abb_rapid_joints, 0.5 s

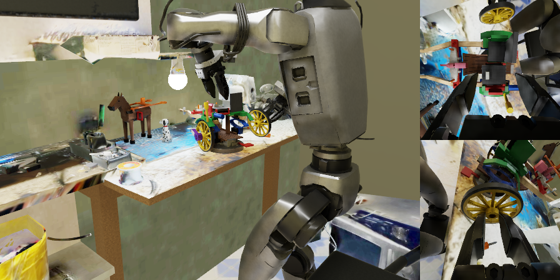R joints -51 -78 99 -5 14 -38 -6, 188 -101 62, 28 82 -50, 90 -4 44, 18. L joints -95 60 -74 -18 -38 49 -63, 236 45 151, -15 -35 -92, -96 27 5, 56. Camera -363 749 302, 64 -71 -29, -74 -67 0
T_ROB_R: MoveAbsJ [-51.2,-77.7,98.9,-5.2,14.4,-38.3,-6.0], vmax, fine, tool0;
T_ROB_R: g_MoveTo 18.4;
T_ROB_L: MoveAbsJ [-94.9,59.8,-73.9,-17.9,-37.6,48.7,-63.2], vmax, fine, tool0;
T_ROB_L: g_MoveTo 56.3;

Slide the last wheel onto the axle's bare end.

T_ROB_R: MoveAbsJ [-48.4,-73.6,99.3,-1.9,20.4,-41.3,-6.8], vmax, fine, tool0;
T_ROB_R: g_MoveTo 0.0;
T_ROB_L: MoveAbsJ [-95.4,59.7,-73.6,-18.0,-37.3,48.4,-63.1], vmax, fine, tool0;
T_ROB_L: g_MoveTo 57.4;
